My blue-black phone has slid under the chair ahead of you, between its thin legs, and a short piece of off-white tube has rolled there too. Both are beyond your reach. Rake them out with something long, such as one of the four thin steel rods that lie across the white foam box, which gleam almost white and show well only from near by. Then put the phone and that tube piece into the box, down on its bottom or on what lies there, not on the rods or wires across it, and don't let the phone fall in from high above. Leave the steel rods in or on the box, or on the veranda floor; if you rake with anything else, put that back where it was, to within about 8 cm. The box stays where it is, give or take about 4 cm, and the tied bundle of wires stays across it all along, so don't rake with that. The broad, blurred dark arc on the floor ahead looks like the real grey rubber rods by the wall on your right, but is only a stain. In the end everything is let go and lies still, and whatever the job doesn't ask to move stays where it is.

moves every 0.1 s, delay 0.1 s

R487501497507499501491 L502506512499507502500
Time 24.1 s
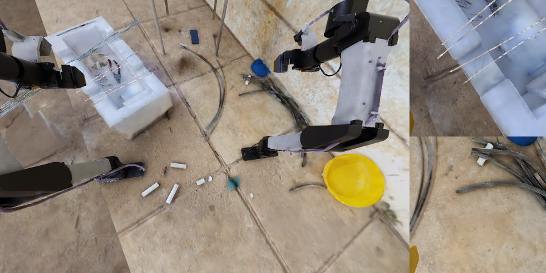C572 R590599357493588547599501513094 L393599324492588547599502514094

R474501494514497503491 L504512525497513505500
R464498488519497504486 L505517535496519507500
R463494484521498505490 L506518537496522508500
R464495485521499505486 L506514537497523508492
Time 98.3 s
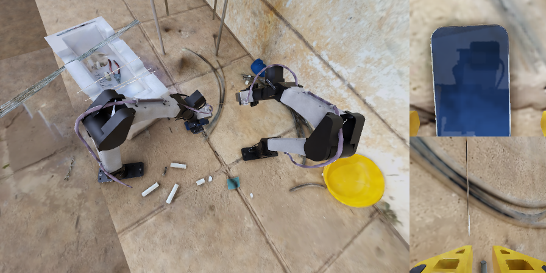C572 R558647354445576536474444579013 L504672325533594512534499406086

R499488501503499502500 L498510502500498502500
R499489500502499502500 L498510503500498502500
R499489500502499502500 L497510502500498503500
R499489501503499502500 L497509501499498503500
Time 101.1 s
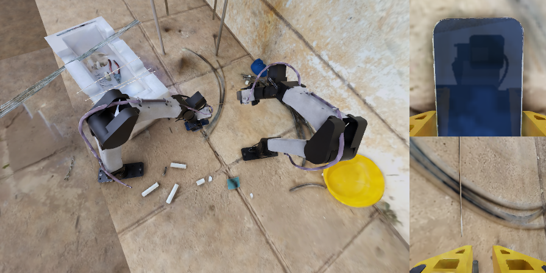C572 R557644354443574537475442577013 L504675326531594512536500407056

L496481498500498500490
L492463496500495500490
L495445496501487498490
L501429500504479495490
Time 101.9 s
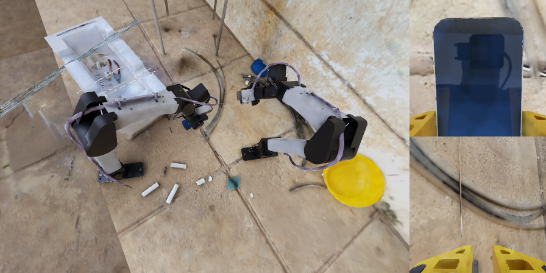C572 R557644354443574537475442577013 L501652322521597516559500420056

L499426505505468493490
L496427508506468492490
L489431513507468492490
L481437516507468492490
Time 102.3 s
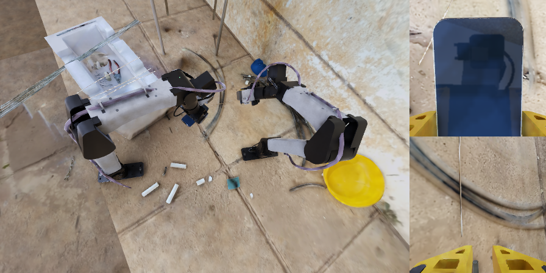C572 R557644354443574537475442577013 L500634322515596522580502440056

L473449520507471492490
L467457523508473492490
L465463524507476493490
L462467525508479494490
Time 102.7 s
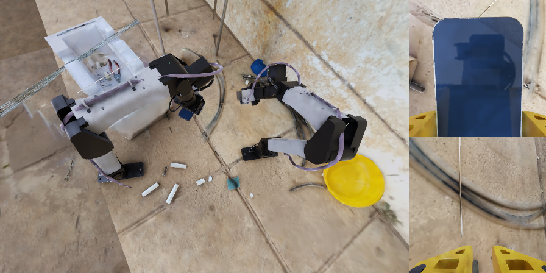C572 R557644354443574537475442577013 L494627326511596527591501459056

L461470525508482493490
L457474526508483494490
L464480519506487495490
L464486517505488497490
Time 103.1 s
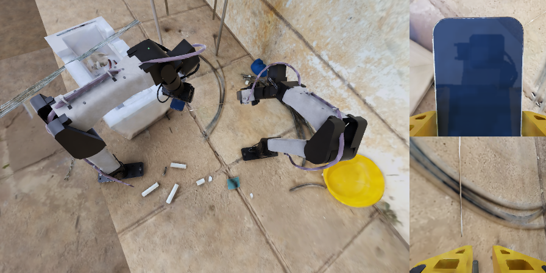C572 R557644354443574537475442577013 L482621336509594534597499477056

L463490518505488497490
L457490521506487496490
L465488515505490497490
L465487514505490497490
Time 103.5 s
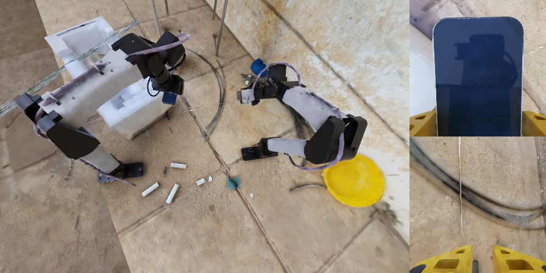C572 R557644354443574537475442577013 L471621343506593537599498489056

L463488516505490497490
L458489519506488497490
L466488514505491497490
L467488512505492497490
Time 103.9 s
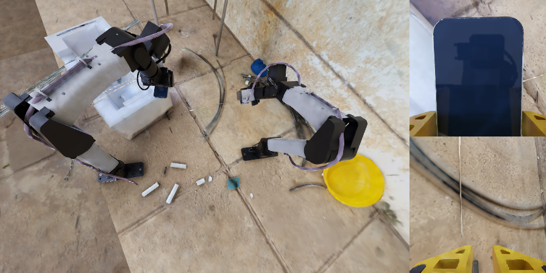C572 R557644354443574537475442577013 L460621349503592539600496501056

L465488514505492497490
L459488518506490497490
L468488512505492497490
L470489511505493497490
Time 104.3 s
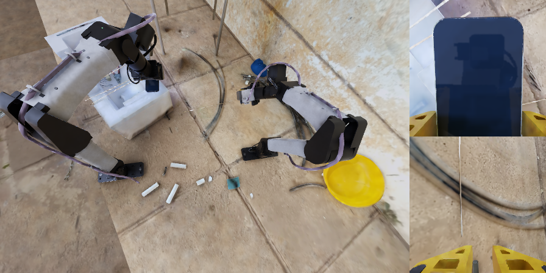C572 R557644354443574537475442577013 L449621356500591542599495512056

L468489513505492497490
L462490517505490496490
L469491513504492497490
L471491514504493497490
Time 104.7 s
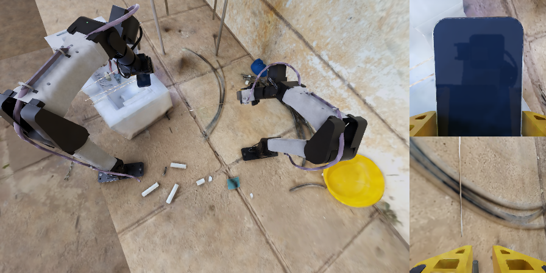C572 R557644354443574537475442577013 L439620361497590544597493522056

L470491518504492497490
L465491524505490497490
L472492521505492497490
L473493520505492497490
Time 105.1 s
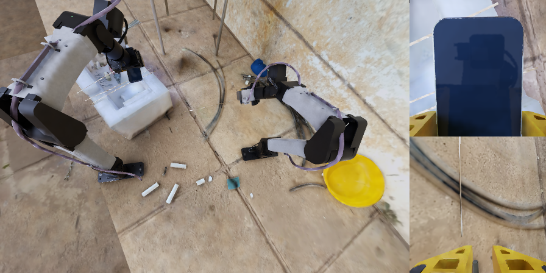C572 R557644354443574537475442577013 L428620366493589545594491532056

L472492522505492497490
L465491527506490497490
L472492521505492497490
L472492520505491497490
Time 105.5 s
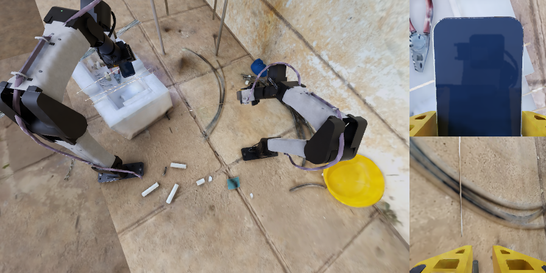C572 R557644354443574537475442577013 L418620372490588546591489540056

L471491522505491497490
L465491526505489496490
L471493519504490497490
L471495517504490497490
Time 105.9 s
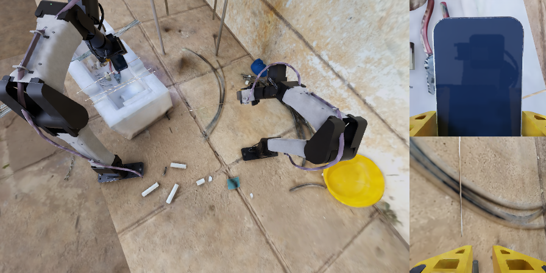C572 R557644354443574537475442577013 L408619379487587548586486549056

L470495519504490496490
L464495523504488496490
L471497516503490497490
L478510513500492497490
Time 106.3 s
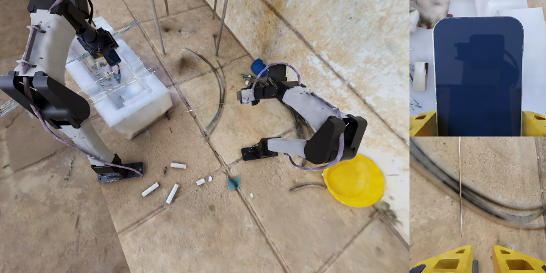C572 R557644354443574537475442577013 L398621385484586548581484557056

L482519511498493497490
L483524511497493497490
L487531507495495497490
L490533504494496497490
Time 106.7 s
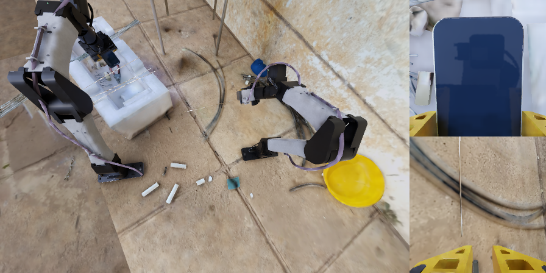C572 R557644354443574537475442577013 L394630388483590541578486562056

L495530502495497497490
L497530501495498497490
L497530500495498497490
L497530498495498498490
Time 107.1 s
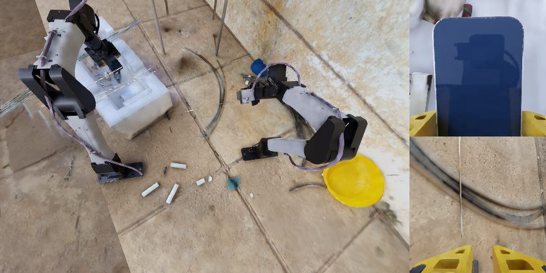C572 R557644354443574537475442577013 L394639389484592536577489563056

L497529498495498498490
L497522497496498498490
L496518498498498498490
L497516498
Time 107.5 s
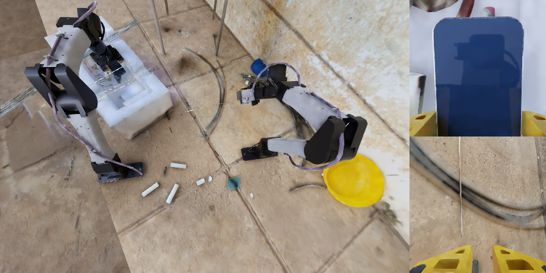C572 R557644354443574537475442577013 L394645389485593533577491563056

L497515497
L497514496499498498490
L497512497
L497511497
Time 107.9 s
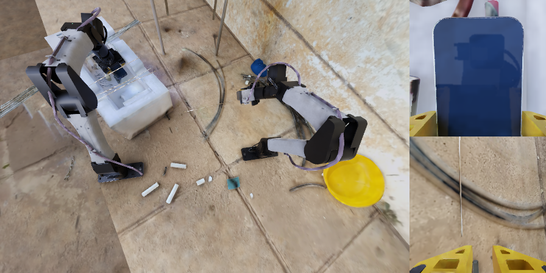C572 R557644354443574537475442577013 L394649389485594532577491563056

L497509497
L497506496
L497504497
L497502497
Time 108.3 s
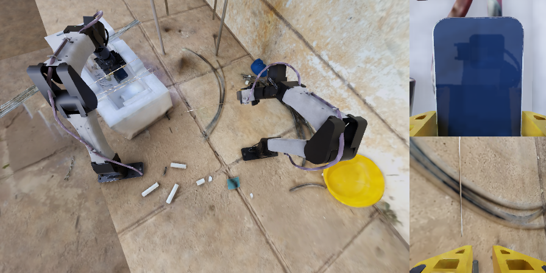C572 R557644354443574537475442577013 L394651389485594532577491563056

L497501497
L497501497
L497501497
L497499498
L498497499
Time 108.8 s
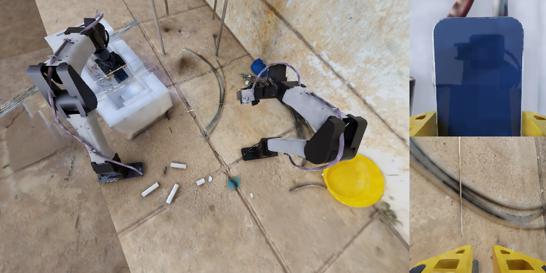C572 R557644354443574537475442577013 L393653388486594530576491564056

L499495500
L500495500
L500494500
L500494500
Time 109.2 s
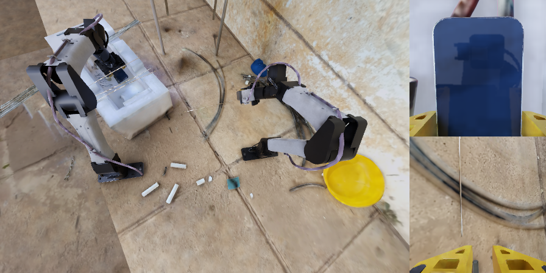C572 R557644354443574537475442577013 L393653388486594530576490565056

L500495500
L500495500
L500495500
L500494501
L500494501
L500495501
L500496501
L500497501
hold
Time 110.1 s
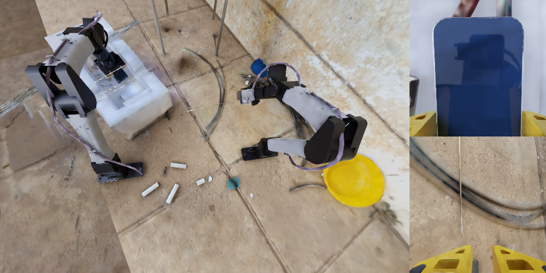C572 R557644354443574537475442577013 L393652388486594531576490565056

hold
hold
L500499501500500501514
L500499500500500501511
L500499501500500501509
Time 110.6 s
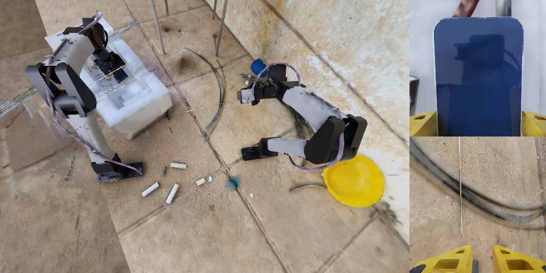C572 R557644354443574537475442577013 L393652388486594531576490565066

hold
hold
L500502501
L500481498502500501500
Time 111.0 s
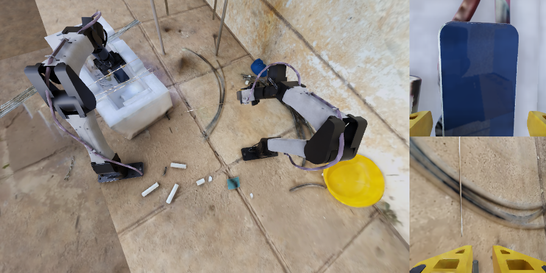C572 R557644354443574537475442577013 L393651388485594532575490565066

L501460496504500501500
L502442494507500501500
L502430496511500501500
L502430495511500502500
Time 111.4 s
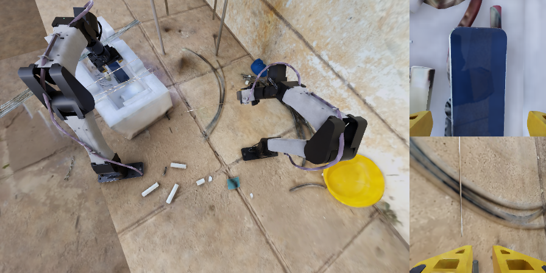C572 R557644354443574537475442577013 L393636387485592537576487564066

L502435494509500501500
L501463496505499501500
L501487500
L500505500
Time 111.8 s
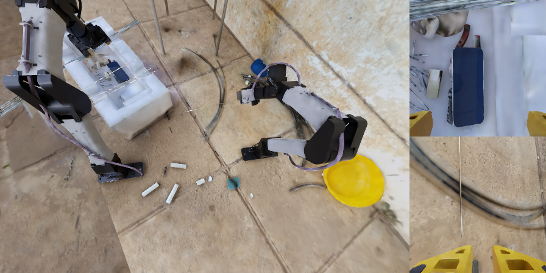C572 R557644354443574537475442577013 L393617385483587546576481563066

L501509500
L501509500
L501509501
L501509501
L501509501
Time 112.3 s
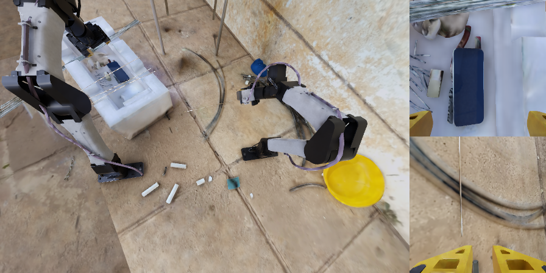C572 R557644354443574537475442577013 L393618385483587545575482563066

L501508502
L501508501
L500508501
L500508501
L500507501
L500507501
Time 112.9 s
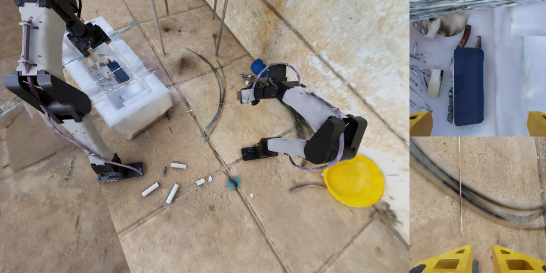C572 R557644354443574537475442577013 L393618385483588545575482563066

L500504501
hold
hold
hold
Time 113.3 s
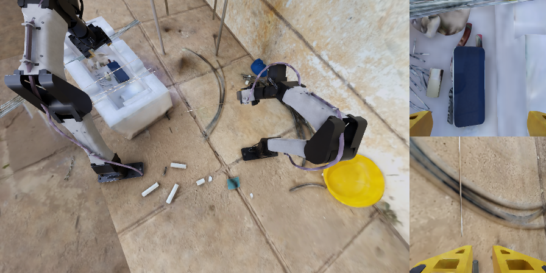C572 R557644354443574537475442577013 L393619386483588544575483564066

hold
hold
hold
hold
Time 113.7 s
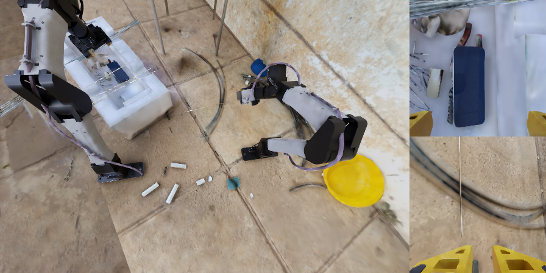C572 R557644354443574537475442577013 L393619386483588544575483564066

hold
hold
hold
hold
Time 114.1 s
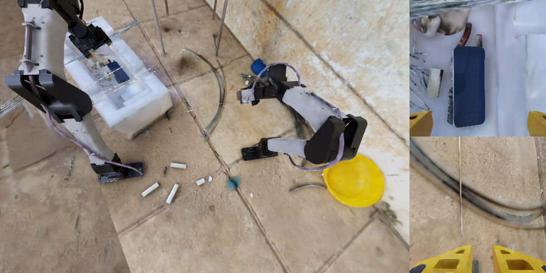C572 R557644354443574537475442577013 L393620386483588544575483564066

hold
hold
hold
hold
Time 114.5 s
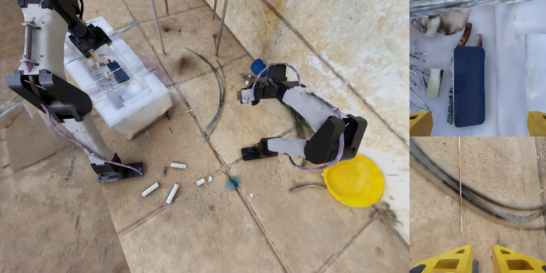C572 R557644354443574537475442577013 L393620386483588544575483564066

done
